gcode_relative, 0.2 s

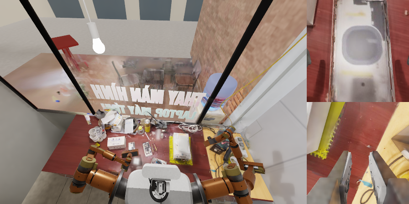R 357 -471 252, 16 6 -99, 34 -94 0, 14. L 333 277 44, 56 13 -82, 22 -98 -1, 84. Camera -105 32 1312, 67 3 -74, 5 -100 1

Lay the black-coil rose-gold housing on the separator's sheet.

T1 G91 G1 X0.0 Y0.0 Z0.0 A0.0 B0.0 C0.0 S13.6
T2 G91 G1 X-2.0 Y-1.0 Z-5.3 A-0.1 B0.5 C0.4 S83.0
